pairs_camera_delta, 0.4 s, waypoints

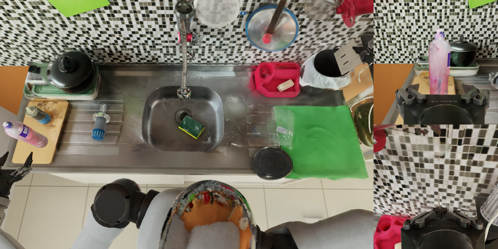R 638 -292 879, -14 -57 81, 99 -16 6, 1. L -659 109 915, 1 -81 58, 100 1 0, 93. Camera 1139, 0 -35 -94

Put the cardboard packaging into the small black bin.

R: position x=-4 y=-17 z=+69 rotation rx=-5.3 ry=+0.9 rz=-0.1 grip=-1 | L: position x=+0 y=+0 z=+0 rotation rx=-0.1 ry=+0.0 rz=+0.1 grip=+1
